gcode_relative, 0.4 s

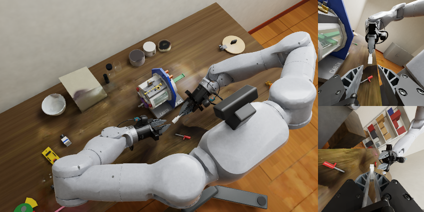R 253 -26 144, -13 94 -30, 47 33 82, 5. L 251 55 143, -13 -95 -29, -86 -3 50, 35. Camera -34 286 1134, 35 -23 -91, -56 -83 0

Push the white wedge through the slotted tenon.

T1 G91 G1 X0.0 Y0.0 Z0.0 A0.0 B0.0 C0.0 S0.0
T2 G91 G1 X-1.2 Y-11.3 Z-3.9 A-0.4 B-0.5 C-1.0 S35.0
